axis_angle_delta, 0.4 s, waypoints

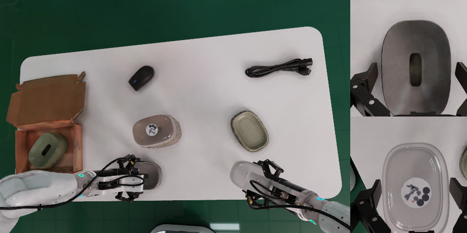R 371 -314 47, 16 42 -89, 93 -36 0, 92. L 358 52 26, 0 -37 -93, -100 1 0, 103. Camera 456 -200 894, 13 16 -98, 2 -99 -16

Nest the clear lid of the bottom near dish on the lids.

right position: 0.0 0.2 -1.2; rotation: 0.16 -0.37 0.92 0.6; gripper: 10.3
left position: 0.1 0.0 -0.9; rotation: -0.16 0.84 -0.51 0.1; gripper: 10.1
